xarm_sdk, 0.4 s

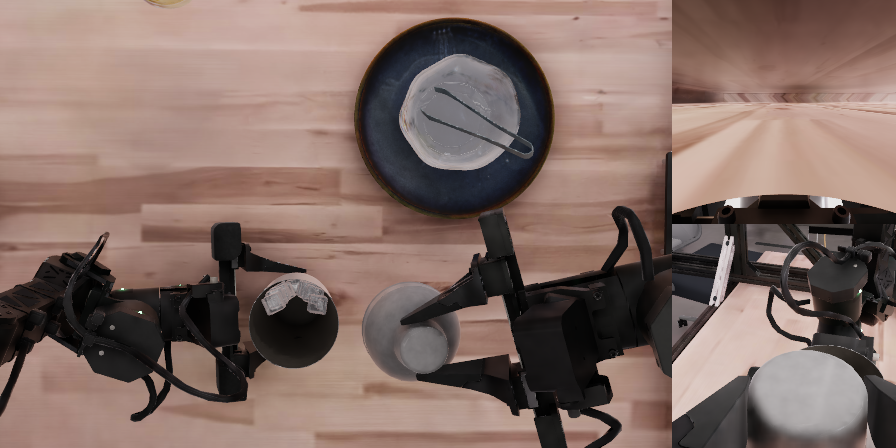R -109 -86 249, -26 92 -30, 96 28 0, 40. L -108 21 35, 4 -97 -25, 100 4 0, 70. Camera -3 -6 722, -2 -2 -100, 0 -100 2
right.set_servo_cartesian([-108.6, -86.0, 248.7, 179.3, -72.7, 106.7])
right.set_gripper_position(424)
left.set_servo_cartesian([-108.3, 21.2, 35.4, 179.3, 75.8, 91.4])
left.set_gripper_position(742)

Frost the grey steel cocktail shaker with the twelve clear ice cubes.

right.set_servo_cartesian([-108.5, -100.5, 245.0, 179.0, -72.9, 107.5])
right.set_gripper_position(266)
left.set_servo_cartesian([-108.4, 21.0, 35.5, 179.3, 75.8, 91.4])
left.set_gripper_position(630)
